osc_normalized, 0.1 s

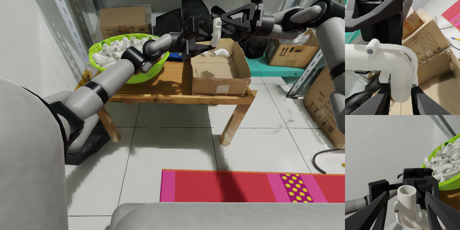R 605 -84 233, 8 100 6, 72 -1 -69, 46. L 603 -63 172, 14 -99 -7, -71 -5 -71, 24. Base. Camera 66 59 399, 70 0 -72, 0 -100 0

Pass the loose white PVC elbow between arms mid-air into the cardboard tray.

[0.001, 0.015, -0.003, 0.000, 0.000, 0.000, 0.00, 0.000, 0.000, 0.000, 0.000, 0.000, 0.000, 0.70, 0.000, 0.000, 0.000]
